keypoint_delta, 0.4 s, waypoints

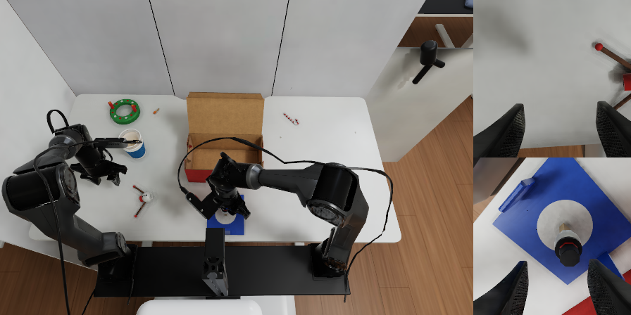R -16 837 286, 3 100 -1, -71 3 71, 46. L -398 835 365, 3 99 -12, 100 -3 -5, 55. Camera 933, 1 88 48, 100 -1 0

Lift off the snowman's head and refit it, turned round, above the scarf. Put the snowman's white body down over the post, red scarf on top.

R497498501497501499491498505 L485529462573456575644488459
